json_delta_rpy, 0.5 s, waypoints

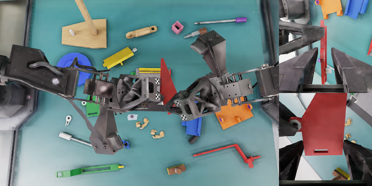R -51 -66 232, 0 67 -74, 50 -64 -58, 53. L -49 -20 256, -1 -73 -69, 1 69 -73, 16. Camera -156 -7 792, 22 4 -97, 0 -100 -5

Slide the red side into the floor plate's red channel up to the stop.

{"right": {"position": {"x": 0.0, "y": 0.0, "z": -0.1}, "grip": 0.16}, "left": {"position": {"x": 4.0, "y": -7.0, "z": -3.2}, "rotation": {"roll": -0.3, "pitch": -0.1, "yaw": 0.6}, "grip": 0.20}}
